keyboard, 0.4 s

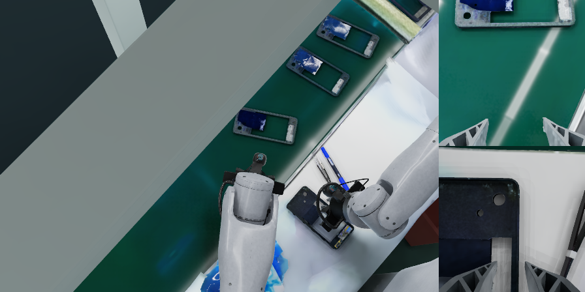R 268 1362 207, -25 94 22, 66 0 75, 20. L 86 1319 266, 8 92 38, 98 1 -21, 40. Camera 1390, 0 97 25, 100 0 0

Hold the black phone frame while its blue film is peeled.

R> d1 r26 w3 k5 j4 L> d35 f3 w42 i1 x1
